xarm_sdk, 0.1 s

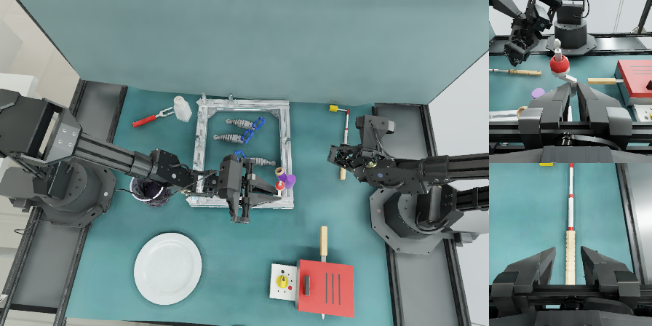R 174 -312 64, 62 -7 -78, -11 -99 1, 34. L -5 -85 165, -2 -98 -20, -100 2 -1, 6. Camera -175 -21 802, 36 2 -93, 7 -100 1
right.set_servo_cartesian([173.8, -312.0, 64.1, 179.6, -38.7, -5.8])
right.set_gripper_position(401)
left.set_servo_cartesian([-5.1, -85.5, 165.0, -177.5, -78.3, -93.5])
left.set_gripper_position(72)

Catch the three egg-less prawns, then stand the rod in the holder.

right.set_servo_cartesian([176.4, -315.9, 58.1, 178.7, -38.2, -6.1])
right.set_gripper_position(402)
left.set_servo_cartesian([-5.0, -85.4, 164.9, -177.6, -78.3, -93.3])
left.set_gripper_position(0)
